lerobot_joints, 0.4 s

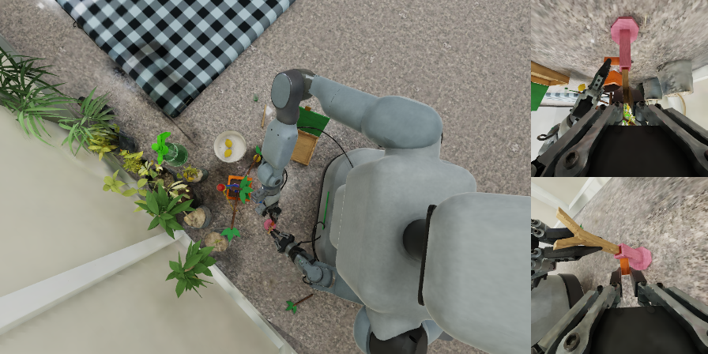R joints -9 64 -90 81 89 -13 -11, 237 90 80, -18 68 -71, 69 -43 -59, 15. L joints 110 -87 -33 -109 -165 -6 -26, 247 122 134, 66 -39 -64, 50 87 -1, 10. Camera 286 -44 1251, 2 -6 -100, -99 -15 -1
{"right_j1.pos": -9.0, "right_j2.pos": 63.8, "right_j3.pos": -89.6, "right_j4.pos": 81.2, "right_j5.pos": 89.1, "right_j6.pos": -12.7, "right_j7.pos": -11.1, "right_grip.pos": 15, "left_j1.pos": 110.2, "left_j2.pos": -86.9, "left_j3.pos": -32.7, "left_j4.pos": -109.1, "left_j5.pos": -165.0, "left_j6.pos": -6.4, "left_j7.pos": -26.2, "left_grip.pos": 10}

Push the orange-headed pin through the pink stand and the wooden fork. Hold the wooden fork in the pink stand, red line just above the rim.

{"right_j1.pos": -9.2, "right_j2.pos": 63.9, "right_j3.pos": -89.5, "right_j4.pos": 81.0, "right_j5.pos": 89.0, "right_j6.pos": -12.6, "right_j7.pos": -11.3, "right_grip.pos": 33, "left_j1.pos": 110.2, "left_j2.pos": -86.9, "left_j3.pos": -32.7, "left_j4.pos": -109.1, "left_j5.pos": -165.0, "left_j6.pos": -6.4, "left_j7.pos": -26.2, "left_grip.pos": 0}
